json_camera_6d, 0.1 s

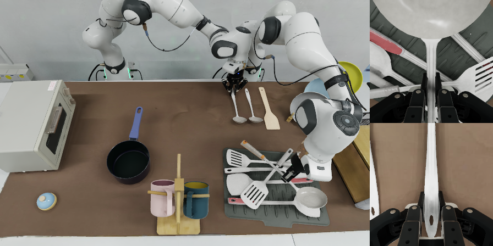R 259 -162 1183, 1 72 69, -100 5 -4, 20. L 382 208 823, -10 61 78, -78 44 -44, 12. Camera 883, 2 -58 -82
{"right": {"position": [0.259, -0.162, 1.183], "rotation": [0.062, 0.692, -0.719, -0.998, 0.052, -0.036], "gripper": 0.020}, "left": {"position": [0.382, 0.208, 0.823], "rotation": [0.618, 0.653, -0.438, -0.780, 0.442, -0.442], "gripper": 0.012}}

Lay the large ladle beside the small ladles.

{"right": {"position": [0.259, -0.162, 1.183], "rotation": [0.059, 0.692, -0.719, -0.998, 0.051, -0.033], "gripper": 0.000}, "left": {"position": [0.381, 0.208, 0.823], "rotation": [0.619, 0.653, -0.437, -0.780, 0.442, -0.444], "gripper": 0.001}}
